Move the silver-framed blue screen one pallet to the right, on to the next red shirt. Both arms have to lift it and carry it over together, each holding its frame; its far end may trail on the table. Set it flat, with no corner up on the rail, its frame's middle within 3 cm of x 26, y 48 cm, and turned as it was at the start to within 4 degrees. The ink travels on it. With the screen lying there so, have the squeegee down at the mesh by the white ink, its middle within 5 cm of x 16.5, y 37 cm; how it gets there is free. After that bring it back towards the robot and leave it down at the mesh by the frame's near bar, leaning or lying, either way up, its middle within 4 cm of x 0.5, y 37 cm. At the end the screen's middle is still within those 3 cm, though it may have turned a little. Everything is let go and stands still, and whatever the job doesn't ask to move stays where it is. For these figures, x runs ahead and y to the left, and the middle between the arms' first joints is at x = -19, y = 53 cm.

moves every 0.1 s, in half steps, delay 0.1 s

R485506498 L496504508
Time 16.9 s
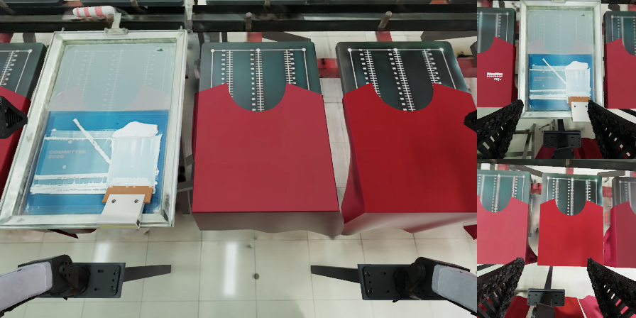C569 R610602307500587549600499502094 L389605308500588547600500500094

R472512498499500503500 L492510513
R441524493500500506500 L484522528502500499500
R418526492502502508500 L476532543
R387532487505506511495 L463542562506502500500
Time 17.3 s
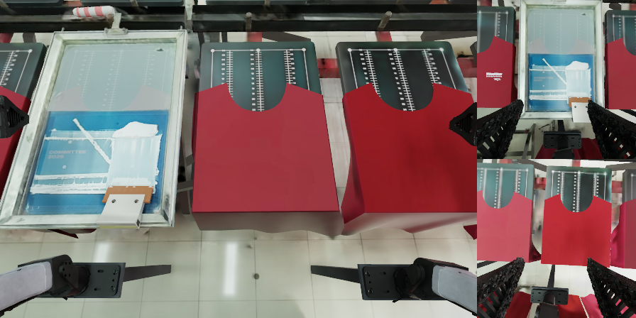C569 R603607307496589545600502505094 L388607309500589546600500501094

R373534489508510512495 L457546578511502501500
R365540492509514516494 L455552591515504500494
R365542498510520518500 L454552600516506499494
R365542502510524518495 L454552607518506498494
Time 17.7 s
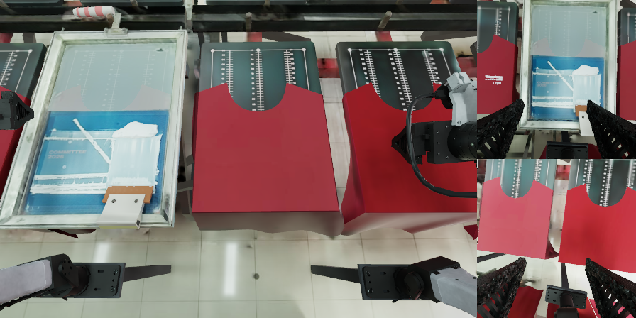C569 R579617302488591541599508512088 L381617318498589545600501503090

R361540505510524520500 L452550607521506500500
R358544509508524520495 L452550607521508500500
R355552512507524521500 L450550608521508500500
R351554513507522521500 L450550608521508500494
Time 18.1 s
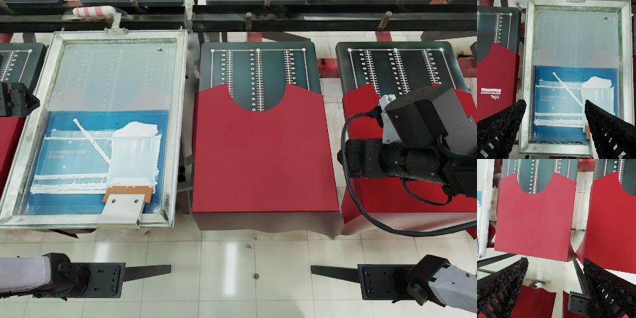C569 R555626299482590540598515510082 L373628332497587549600501504086

R349552512507520523500 L450552608520506498494
R344550511508518525494 L450548608520506498495
R344552509508518525494 L448544608521506500500
R339550508508516525494 L445534613523506501500
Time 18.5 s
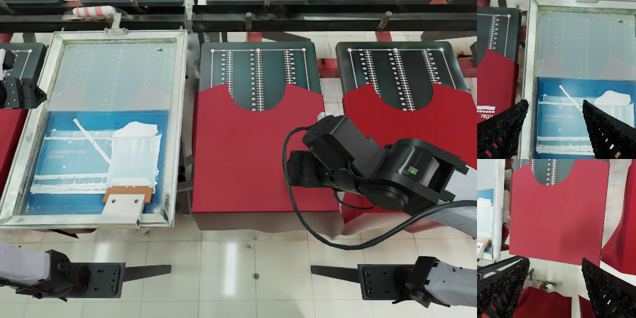C569 R534636297477589539597522507079 L366639343498587550600500504080

R335546509508514525500 L444524616526506502500
R328534512509514529500 L442524617526506502495
R323524511510512532500 L443528614526506502495
R323524509510512532495 L443534612523506501494
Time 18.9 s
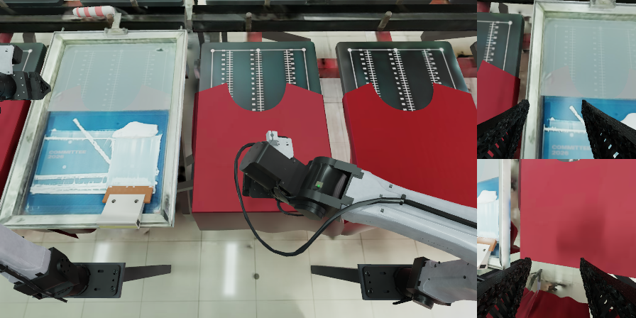C569 R507651295472588537596529504073 L357651359498584554600500504076

R324528507509510529494 L443538608523506499500
R325532504508510527494 L447536605521506500500
R329536503506510527500 L449532598521506500500
R351532500506508525500 L457524585519506500500
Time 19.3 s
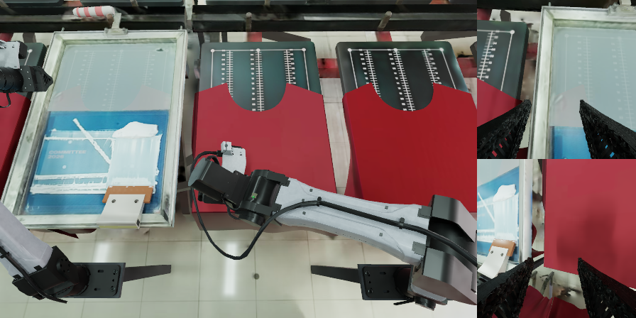C569 R480660294463585538592539503066 L348662374497581559600500504071

R370526501505508522500 L464518574517506501500
R403514503505508517500 L474510556515506500500
R424504505506508513500 L478504544512506498500
R458496505507506508500 L486498529510506499500
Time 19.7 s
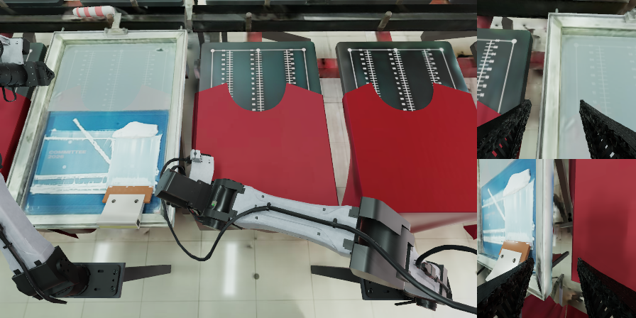C569 R461667293456581537588547502066 L344667383496578562600501504071

R476494505506506505500 L491496519508506498500
R489496504507506502500 L495496512506506498500
R489496505507506502500 L497496511506506498500
R489496505507504502500 L497498511506506498500
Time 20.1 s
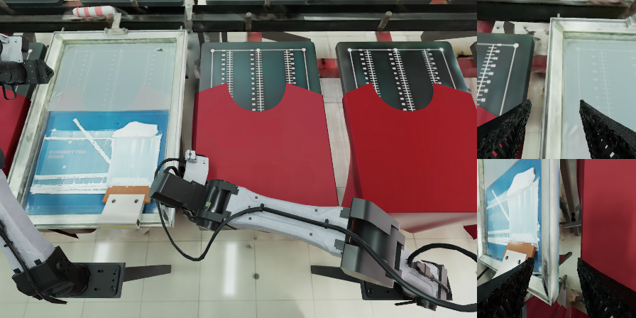C569 R459667293454581538587549501066 L342667385496577563600501504071

R489496504507504502500 L497498511506506498500
R490496503505504503500 L497498509506506498500
R492498502 L497500505
R496498501 L499498504
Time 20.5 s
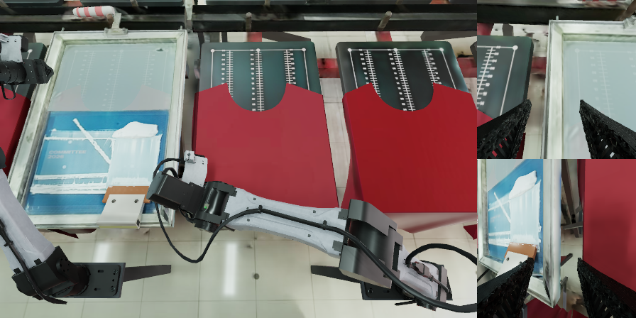C569 R458667293455580540587549500066 L342667385498577564600500502071

R497498503 L499496504
L502496506
L501498504
hold
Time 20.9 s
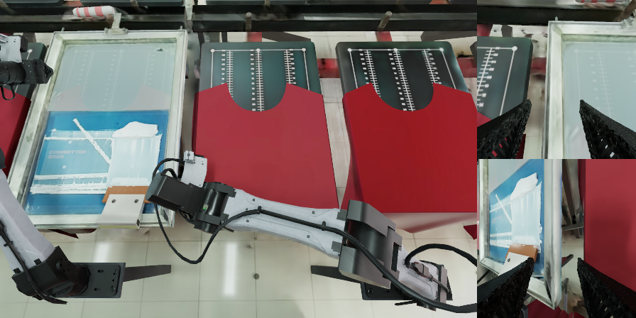C569 R457666294455579541587550500066 L342666386499576565600500501071

hold
hold
hold
hold
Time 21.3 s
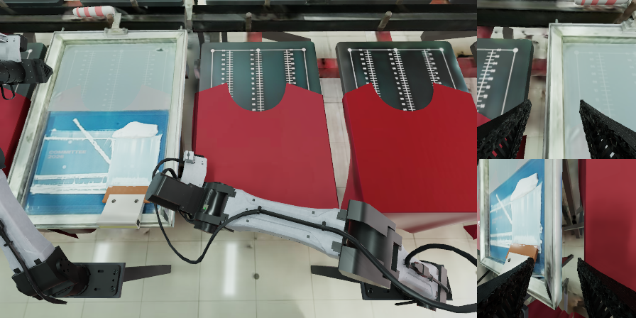C569 R457666294454579541587550500066 L342666386499575566600500501071

R492510502 L499510498494500500500
R482520503 L499520498489500499500
R473532506499498498500 L499532496487500498500
R468540506 L502548487480498498500
R475536506 L507554481480498498500
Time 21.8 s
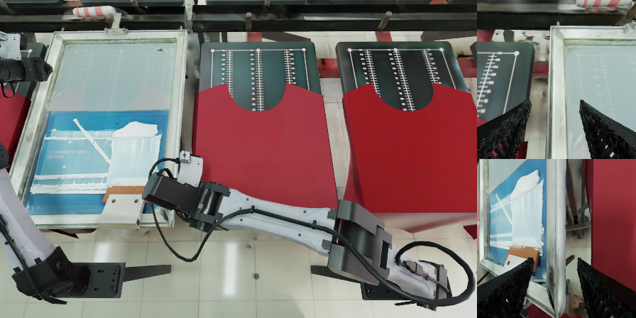C569 R453669295453578542586551500066 L341667388499575566600501501071

R485532505 L507554481483498499500
R493526504498498494500 L502544480487498500500
R496526508498498494500 L501536483490498501500
R499528509498498492500 L501538483490498501500
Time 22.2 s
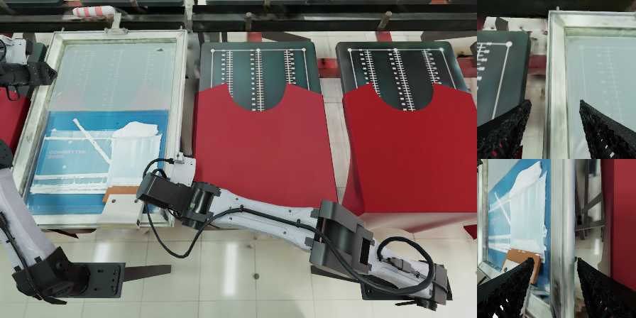C569 R448673296452577542585553501066 L341672388500577563600499501071

R501532510497498490500 L502542485490498501500
R502530512498498492500 L500542485490498501500
R502524512498498492500 L502544485490498501500
R506516506498496492500 L502540485490498501500
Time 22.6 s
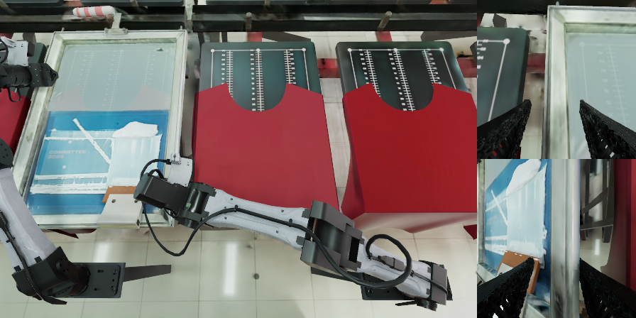C569 R446677297452577542585553501066 L341674388500578563600499501071

R509512503498496492500 L502534487492498502500
R511508503498496492500 L500530487492498502500
R511508503498496492500 L500528487492496502500
R511508503498496492500 L500524487492496502500
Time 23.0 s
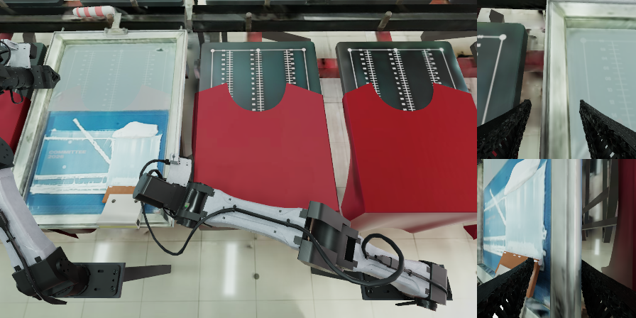C569 R445677297452577542585552501066 L341676387500578563600499500071

R511508503498496494500 L500524487492496502500
R511508503498496494500 L498520486492496500500
R511508503496498495500 L497512490494498502500
R511508501 L499512490494498500500
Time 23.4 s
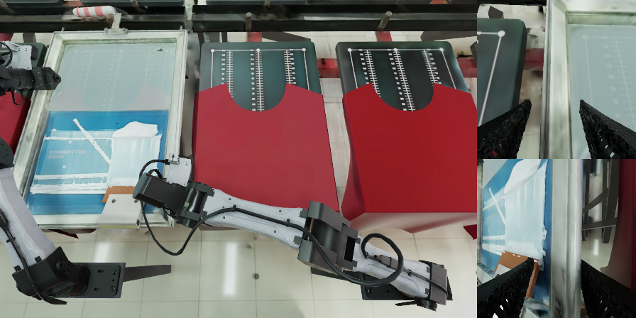C569 R445678297453578542586551502066 L341677387500578562600500501071

R508506500 L501510489
R504504499 L499510490
L499510490
L499510490
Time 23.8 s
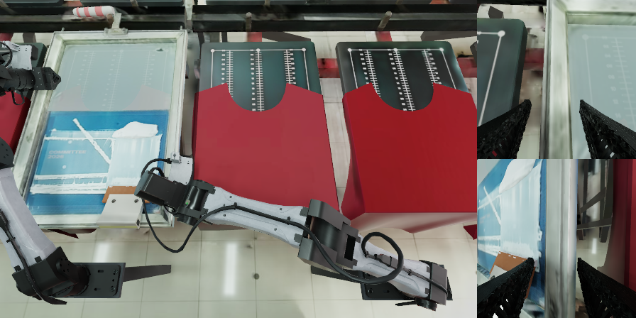C569 R447678298454579540587550501066 L341677387500578562600500501071

L500510492
L500510492
L501510491
L500510492
L500510492
L500510492
L500508494
L500508494
L500508494
L500506494
L500506494
L500506494
L500506494
L500506494
L500506494
L500506494
R502500499500500500482 L500504494497498499472
R504502501500500500482 L500500494497498499472
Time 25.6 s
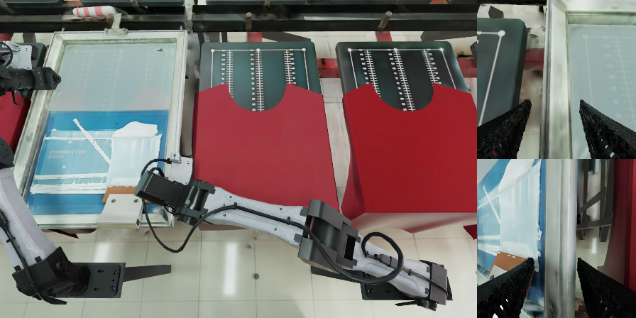C569 R447678298454579540587550501062 L341677387499579562600500501065

R504502501500500500484 L498500494498500501478
R502498499501500502493 L496500493498500501492
R498492501501500504489 L494500494497498499489
R500494500503500501492 L498500494499500498492
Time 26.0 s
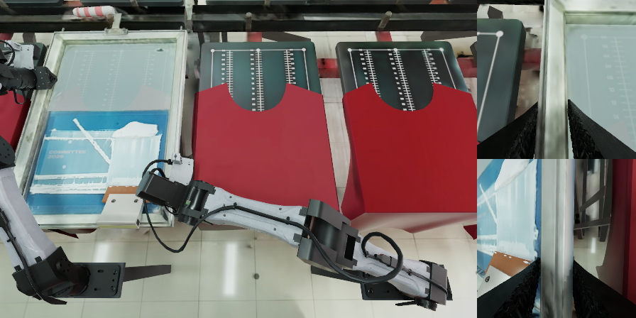C569 R447680298455580540587549501043 L342677387499579561600501501038

R500492500503500501460 L500500494499502496465
R500492500503500501460 L500500494499502496465
R500492500502498499460 L500500494499502496465
R501494502 L500502494
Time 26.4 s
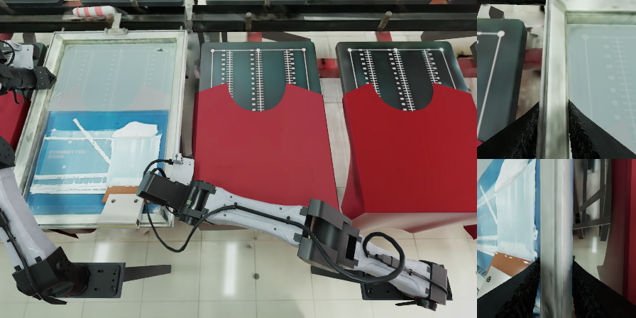C569 R447680298454580540587550500041 L342677387498579561600501502035

R500486500 L501492496
R500478500504498499490 L501482496
R499460503 L501462497
R499444503505498496490 L499440498501502496490
R499428503507498496490 L500420500503502495490
R499414504510498497490 L503400503507504496490
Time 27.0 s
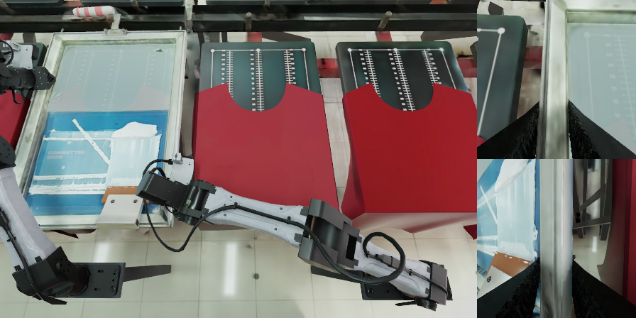C569 R447679297454580539587550500041 L341677386498581559600500503035

R500420508510500497490 L506392513512504498490
R500422515510502499490 L510384524517506501490
R500442521513504500490 L511406534522506504490
R501464525513504502490 L513432542525506507490
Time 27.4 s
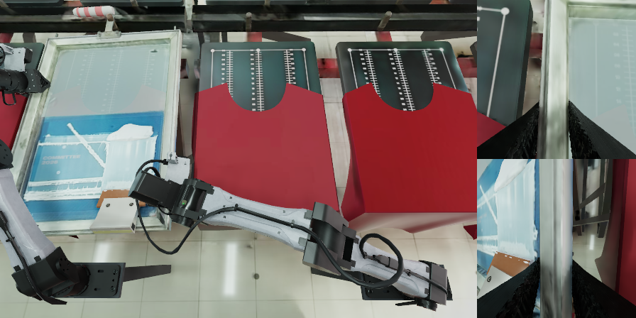C569 R447674294456582536588547501041 L339677381501585553600496505035

R502470527514504504490 L514432544525508507490
R499468525514504504490 L516430543525508507490
R501460523512504505490 L517426541524508509490
R503452524511506503490 L519426540523508507490
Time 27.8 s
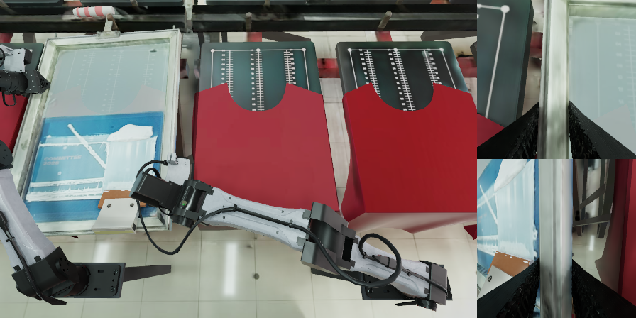C569 R447676295455582537588547502041 L338677381501585553600495506035

R503452524511506503490 L519426540523508507490
R503452524511506503490 L519426540523508507490
R503452524511506503490 L517426541521508508490
R503452522511504503490 L516428539521506508490
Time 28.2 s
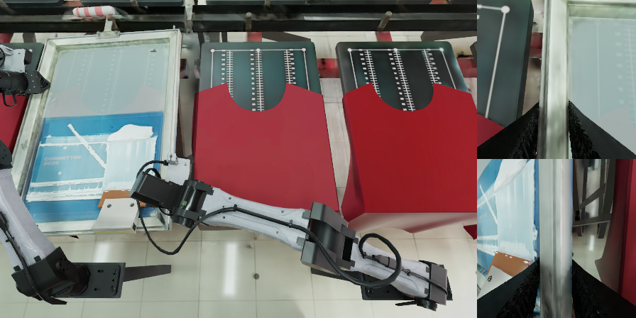C569 R447676295455582537588547502041 L338677381501584554600495506035

R503456522511504503490 L514430538521506506490
R500460521509504503490 L513432536519506507490
R500462519509504503490 L508434531519504507490
R497466518510502505490 L502436527516504505490
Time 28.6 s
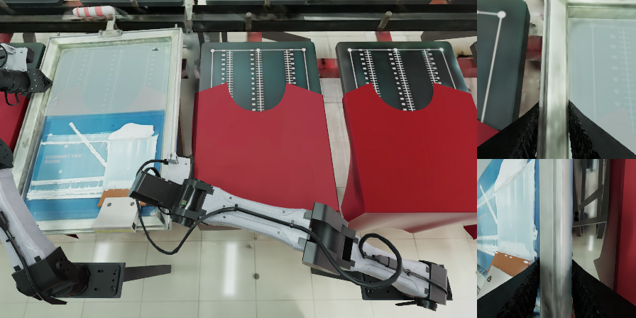C569 R447674295457582537589546501040 L340677382502584555600495504035

R495472518510502505490 L497436524516502505490
R493474519510500505490 L494436521515502508490
R493474519510500505490 L494436521515502508490
R493474519510500505490 L494436521515502508490
R493474519510500505490 L494436521515502508490
R493474519510500505490 L494436521514502506490
R493472519511500507490 L494436521515502508490
R493474519510500505490 L494436521515502508490
R493474519510500505490 L494436521515502508490
R493474519510500505490 L494436521515502508490
R500500500500500500490 L500500500500500500490
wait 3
R498494501506500505490 L499486503508502504490
R497488503511500507490 L497476505517502507490
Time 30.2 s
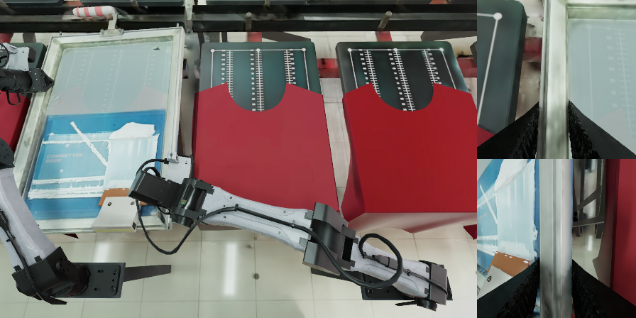C569 R448674295458582538589546501040 L341677383502583556600495503035

R497480503511500507490 L494454508515502508490
R493464504509500508490 L492434513511502507490
R492452507508500506490 L490414516508502506490
R492442507508500506490 L490392516508502506490
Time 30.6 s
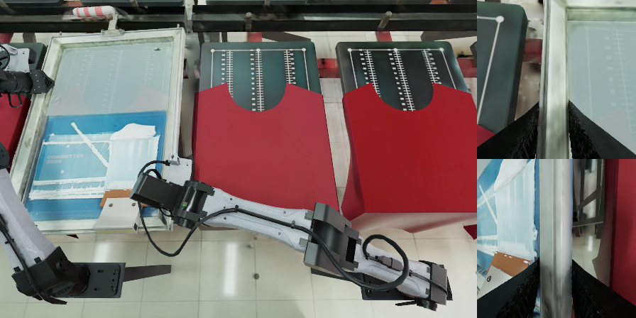C569 R448674294457582538589546501041 L341676383501582558600496503035

R494442506508500506490 L490392516509502503490
R495454506508500504490 L492404513509502503490
R497486503507500502490 L490460509509502501490
R498508501 L491508505506500500490
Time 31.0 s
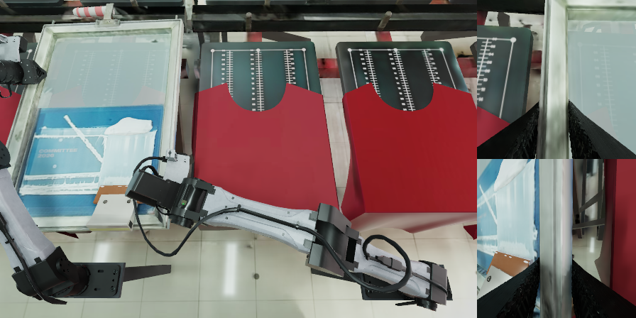C569 R447669295456580540588548501041 L341667384500581559600498503035

R498512501 L491512505506500500490
R496508501 L490502507507500502490
R494496506506498505490 L487476510509500503490
R492492509508498506490 L485468513510500505490
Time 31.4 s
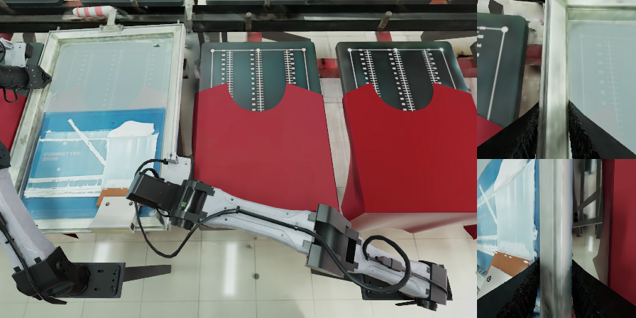C569 R448671294457582539589546500041 L342672383501582557600497503035

R492492509508498506490 L485468513510500505490
R492492509508498506490 L485468511509500503490
R494488508508498504490 L487470510509500503490
R494488508508498504490 L487470510509500503490
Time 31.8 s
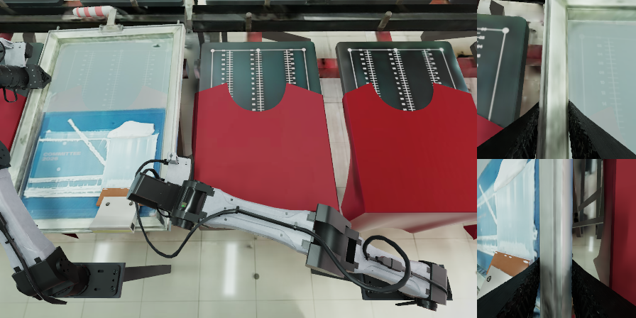C569 R448672294457581539589547500041 L342672383501582558600497503035

R494486508508498504490 L487470510509500503490
R494486508508498504490 L487470510509500503490
R494486508508498504490 L487468510509500503490
R494486508508498504490 L487468510509500503490
R494486508508498504490 L487468510509500503490
R507486508508498504490 L499468511509500503490
R519486509508498504490 L509466510509500503490
R544482507508498504490 L536462510509500503490
R564472509508498506490 L554444512512500505490
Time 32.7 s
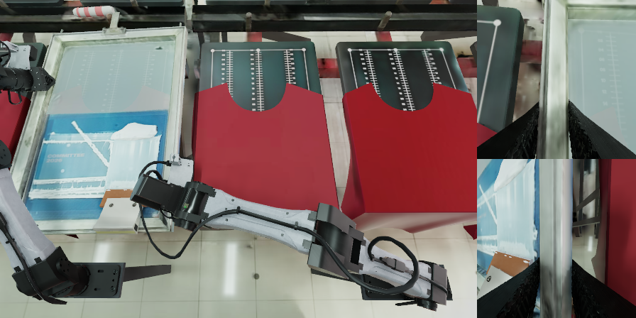C569 R450674294458582539589546500040 L344676383502583556600496503035

R590462514509498508490 L580426515515500508490
R610460516509498508490 L600424517517500507490
R621464519509498510490 L608422519518498509490
R624466520509498510490 L612422522519498509490
